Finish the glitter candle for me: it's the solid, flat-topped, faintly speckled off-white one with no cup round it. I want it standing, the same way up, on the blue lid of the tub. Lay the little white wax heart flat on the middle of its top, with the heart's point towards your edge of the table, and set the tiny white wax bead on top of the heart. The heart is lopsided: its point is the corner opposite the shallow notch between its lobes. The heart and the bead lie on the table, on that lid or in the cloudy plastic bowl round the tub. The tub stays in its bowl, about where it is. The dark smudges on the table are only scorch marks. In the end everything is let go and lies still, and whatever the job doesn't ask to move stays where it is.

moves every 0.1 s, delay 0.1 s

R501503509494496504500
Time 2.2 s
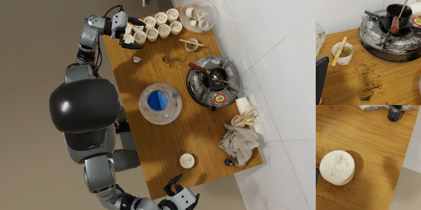C580 R530723218560562551564501423082e463710208 L489705347595528489490498401082e431715321

R501506518488492509500
R501510522483490512500
R500515522482490513500e527481482
R499520520482490513500e529479485
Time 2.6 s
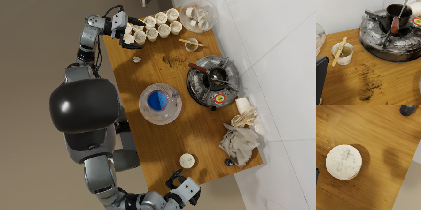C580 R530725224548574547571498430082e468707205 L489705347595528489490498401082e431715321

R499522519482490514500
R498525518483490515500
R498526513482491514500
R498527509481491513500
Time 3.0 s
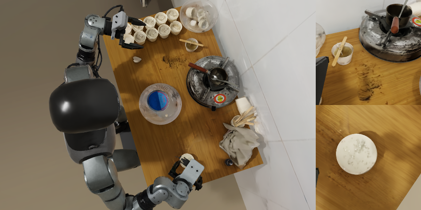C580 R530732232529589536581497442082e479701202 L489705347595528489490498401082e431715321

R499527507480491513500
R500525503481492512500
R499523500483493511500
R500519498486495508500
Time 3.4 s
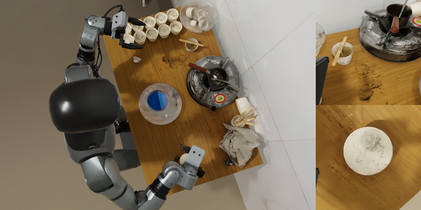C580 R530740237511597519588499453082e490697207 L489705347595528489490498401082e431715321

R502511498491497504500
R503508498493497503500e510493506
R505505499494497502500e510492506
R503506501495497503500
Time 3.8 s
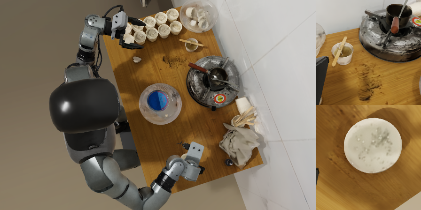C580 R529745236504600509590500457082e494696210 L489705347595528489490498401082e431715321

R503507500494498503500
R504506501495497502500
R505505501495497502500
R505503500496498501500
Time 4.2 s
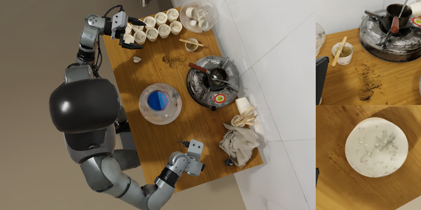C580 R529749237498600502592503462082e497695213 L489705347595528489490498401082e431715321

R505500500
R506497500
R507496501
R507496501
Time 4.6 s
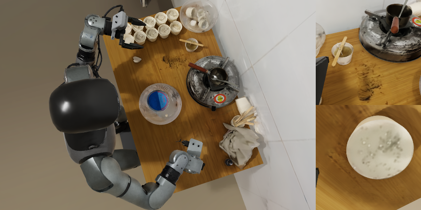C580 R528750237495600499593504463082e497695214 L489705347595528489490498401082e431715321

R507495501
R506496500
R504497500
R503498500
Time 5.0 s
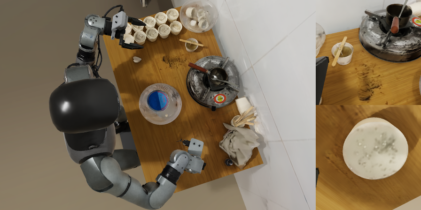C580 R529749237497600499593503463082e498695214 L489705347595528489490498401082e431715321

R502499500
hold
hold
hold
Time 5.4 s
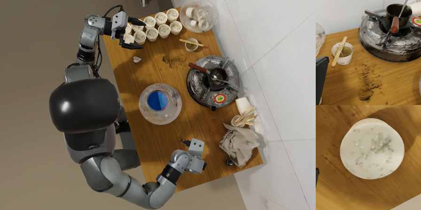C580 R530749237497600499593502463082e498695214 L489705347595528489490498401082e431715321

hold
R500504500
R500507500
R500515500
R500518500
R500519500
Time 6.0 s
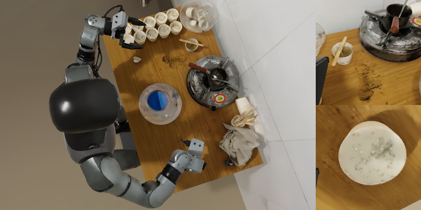C580 R530751237497600499593502463082e498696215 L489705347595528489490498401082e431715321

R501513499
R500511499
R500510500
R499511501
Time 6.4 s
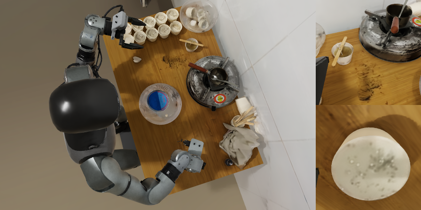C580 R531757237498600499593502463082e497698217 L489705347595528489490498401082e431715321

R499508500
R498508500
R498508500
R497507501
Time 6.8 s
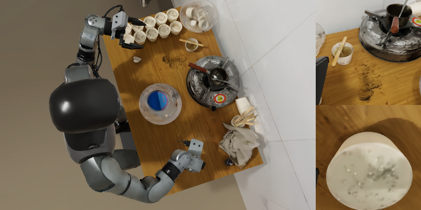C580 R531759237498600499593502463082e496699218 L489705347595528489490498401082e431715321

R498505501
R497503501
R497502501
R498501501500500501471
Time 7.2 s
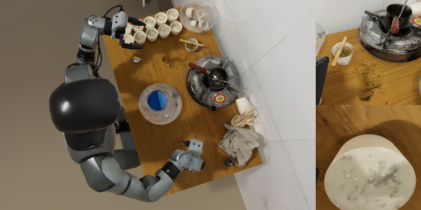C580 R531760237498600499593502463082e496700219 L489705347595528489490498401082e431715321

R498501501500500501471
R498501501500500501483
R498500501500500501493
R498500501500500501493
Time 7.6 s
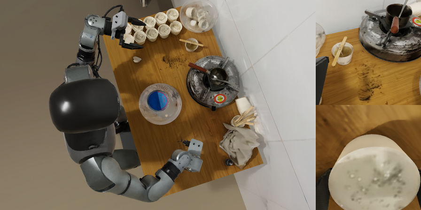C580 R531760237498600499593502463060e496700219 L489705347595528489490498401082e431715321

R499500501500500500493
hold
hold
hold
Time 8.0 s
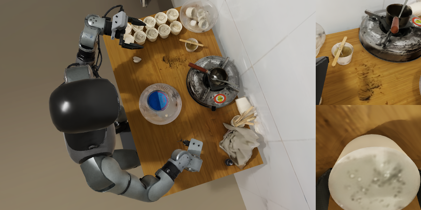C580 R530760237498600499593502463060e496700219 L489705347595528489490498401082e431715321

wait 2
R495486509500494500504
R490471519500489500500
R487468528500485500500
R486474532500485499500
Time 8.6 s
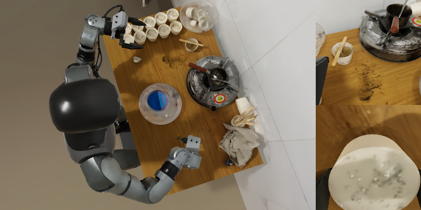C580 R528755241497600500595503470060e497698218 L489705347595528489490498401082e431715321

R486484526499488500500
R485487527499488499500
R485487530499488499500
R487488529500489499500
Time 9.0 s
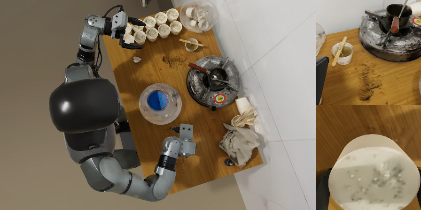C580 R523749252497600499599503486060e500696221 L489705347595528489490498401082e431715321

R486490529500489499500
R485491530500488499500
R487491529500488499500e509490523
R487492529499488499500e508489525
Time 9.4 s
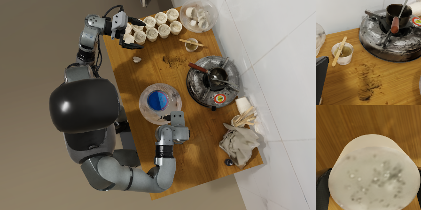C580 R517745263497600499600503501060e503694229 L489705347595528489490498401082e431715321

R483494531499488501500
R484495529499489500500
R486496528499490500500
R486495530499489499500
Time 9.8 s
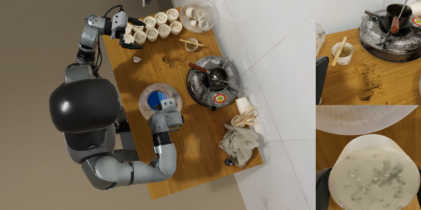C580 R512742274498600499599502516060e505691238 L489705347595528489490498401082e431715321

R487496529500490500500
R487497529500489500500
R487498529500489500500
R488497530500489499500
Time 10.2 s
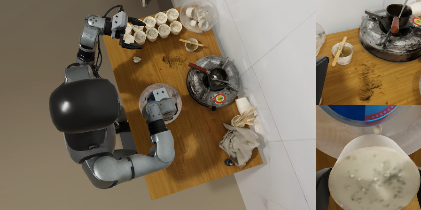C580 R507741283498600498596502528060e504690246 L489705347595528489490498401082e431715321

R493498518499494499500
R496500514499496500500
R496502514500496500500
R495502516501494500500
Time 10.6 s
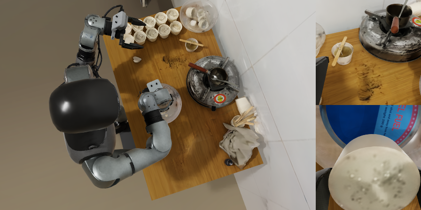C580 R503741292498600497592502538060e501689254 L489705347595528489490498401082e431715321

R496501513501495499500e496494511
R498500511500496499500e497493510
R497501509500497500500
R497502509
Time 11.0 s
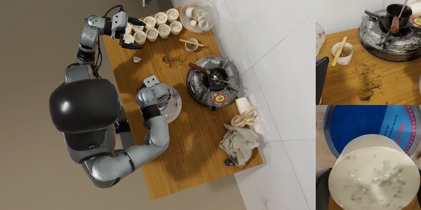C580 R501742296499600498590502544060e500688258 L489705347595528489490498401082e431715321

R497501509500497500500
R498500508
R499500507500498499500
R500500504
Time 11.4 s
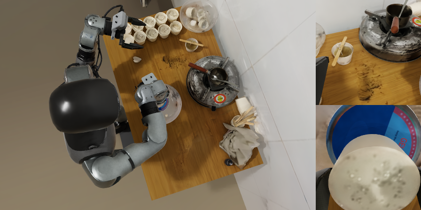C580 R500742298498600497589503546060e498687260 L489705347595528489490498401082e431715321

R501499503
R501498502
R502498502
R502499502
R501499503
R501499502
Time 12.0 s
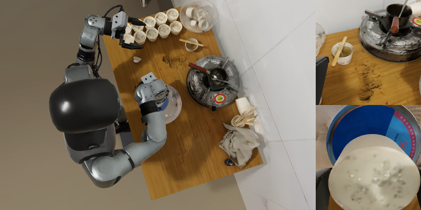C580 R500742299499600497588503547060e498687260 L489705347595528489490498401082e431715321

hold
hold
hold
R501504501501500500490
R501507502
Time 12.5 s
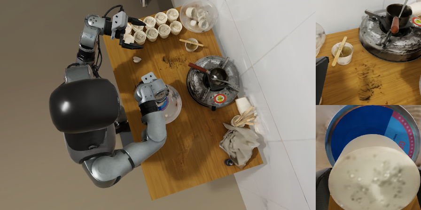C580 R500742299499600497588502547060e497687261 L489705347595528489490498401082e431715321

R500509502
R500508502
R501506501
R501506501
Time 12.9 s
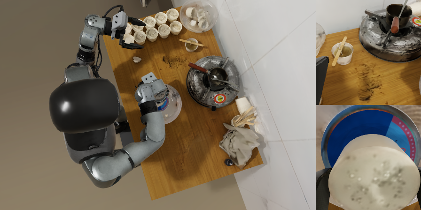C580 R500745300499600498588502547060e497689261 L489705347595528489490498401082e431715321

R500507500
R499506500
R500505500
R500503500
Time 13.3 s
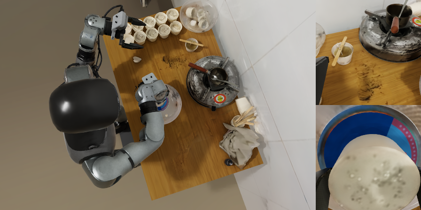C580 R500747300499600498588502547060e496690261 L489705347595528489490498401082e431715321

R500502499
R499501499500500500522
R499501500500500500522
R499501500499500500515
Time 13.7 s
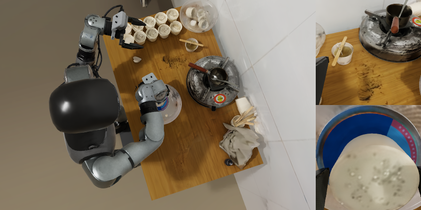C580 R500747300499600498588502547065e496690261 L489705347595528489490498401082e431715321

hold
hold
hold
hold
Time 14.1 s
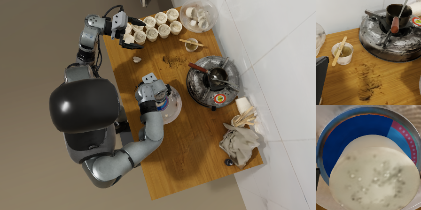C580 R500747300499600498589502547080e496690261 L489705347595528489490498401082e431715321

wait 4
R500485500502500501500 L495507500501501506462
R500470499504500502500 L490514499502502511462
R498461500505500503500 L488517499503502514475
R499466489506502505500 L490520499504502515494e476487506
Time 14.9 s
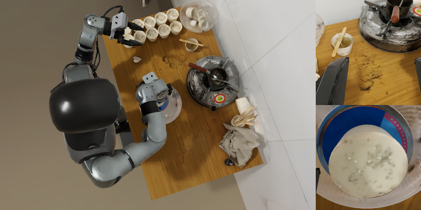C580 R501741300500600500588500547080e498687259 L487708347593536489489499401048e428714321

R503473478506504505500 L491522500504503517500e475484508
R506478473506506504500 L494519497504504514500
R503486472506505504500 L496519498503503512500
R506491469506506504500 L495521499503502513500
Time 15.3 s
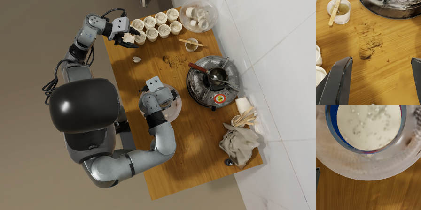C580 R504732292497600506590500543080e505684250 L484715347584554488485500401045e421709324

R509494466506506503500 L494521501504502515500
R510493467506506502500 L494522502504502516500e491486511
R511494466506506502500 L494524503504501516500e493485512
R512493468507506501500 L494523501503502515500
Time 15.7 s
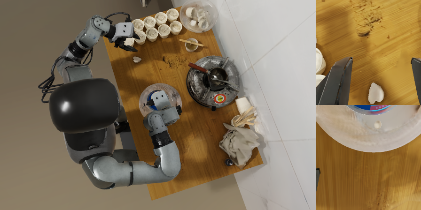C580 R508731279495599510594501535080e508685235 L482723347572568489482503402045e419706326

R512493468507506501500 L496523499502502514500
R512492468507506501500e491493454 L495523501503502516500
R513493468507506501500e488491456 L494523503504501516500
R512493468507505502500 L494523504505501516500
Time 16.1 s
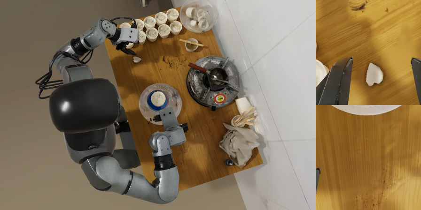C580 R512730267495599515596501527080e506685221 L480730345560579487478502403045e418703329

R512493468507505502500 L495524503505501516500
R514492469507506501500 L495523504505501515500
R515492469507506500500 L494523504504500516500
R517492468507506500500 L494523504504501516500
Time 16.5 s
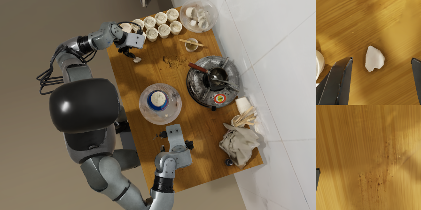C580 R516729252493597522598503519080e498681205 L478740345542590490474501403045e422700334

R518491467507506500500 L495523505505501516500
R518490469507506499500 L494523504505501515500
R516490472507506499500 L495520504505500514500
R515491476506506499500 L495517505504500513500
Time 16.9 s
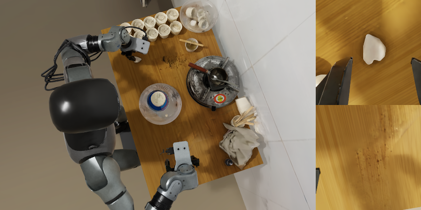C580 R521729240493596528599504511080e491678197 L477747345525596492471500404045e427700337

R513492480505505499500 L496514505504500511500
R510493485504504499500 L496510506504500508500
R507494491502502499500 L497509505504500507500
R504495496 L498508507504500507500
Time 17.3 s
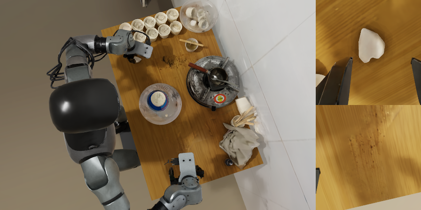C580 R524728233495595532600503507080e487675194 L476753344513599494469498405045e432700339

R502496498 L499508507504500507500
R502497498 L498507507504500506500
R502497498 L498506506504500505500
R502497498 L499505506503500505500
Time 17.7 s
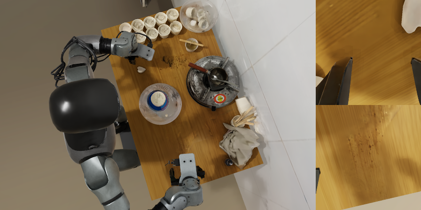C580 R524727233495594533600503507080e487675194 L475756345506600496468498405045e435700339

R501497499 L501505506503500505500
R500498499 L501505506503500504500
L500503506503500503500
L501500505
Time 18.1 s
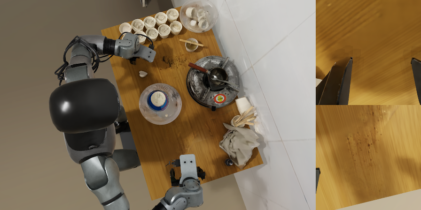C580 R525726233496594533600502506080e487675194 L475758345499600498467498406045e438701339

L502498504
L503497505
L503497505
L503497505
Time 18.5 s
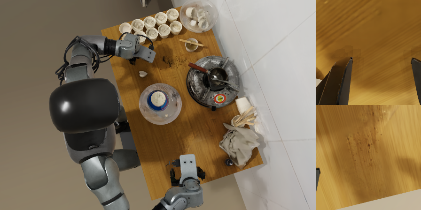C580 R525726233496594533600502506080e487675194 L474759345498600498467498406045e439701339

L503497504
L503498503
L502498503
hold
